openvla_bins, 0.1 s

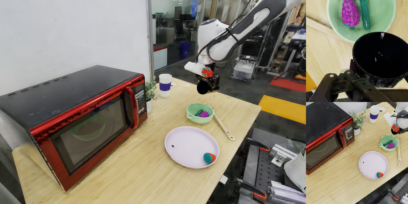R 303 -81 839, 20 75 63, -55 -45 70, 72. Camera 554, 0 -85 -53

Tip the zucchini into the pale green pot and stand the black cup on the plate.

118 128 122 121 123 140 93
